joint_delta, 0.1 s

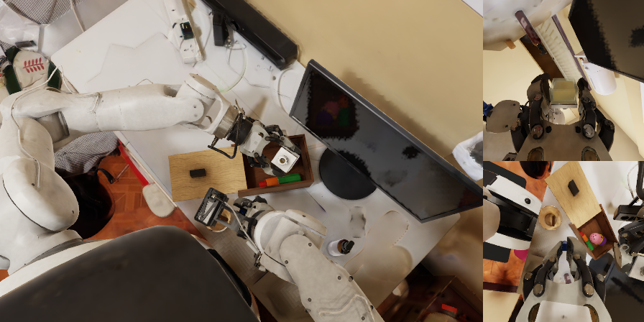R joints -6 -66 -1 -112 -25 -26 58, 274 94 212, -7 50 -86, 89 42 18, 7. L joints 71 -40 -61 -103 -97 35 -16, 424 115 234, 40 -88 -27, 84 23 49, 48. Camera 200 -2 1041, 17 22 -96, 79 -61 0

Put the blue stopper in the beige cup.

R492478492516510502503493 L500500500500500500500457
